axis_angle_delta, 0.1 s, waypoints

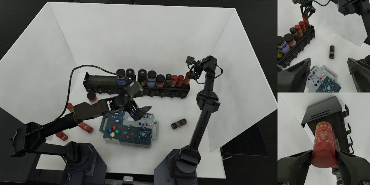R 564 -372 214, 15 40 -91, -93 36 1, 41. L 182 -57 487, 46 -70 -54, -84 -54 0, 66. Camera -161 -48 1096, 54 3 -84, 5 -100 0

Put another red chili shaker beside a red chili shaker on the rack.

right position: 0.0 0.0 -1.9; rotation: -0.55 -0.80 0.24 0.5; gripper: 0.0
left position: 0.0 0.0 0.0; rotation: -0.75 -0.59 0.29 0.3; gripper: 6.7
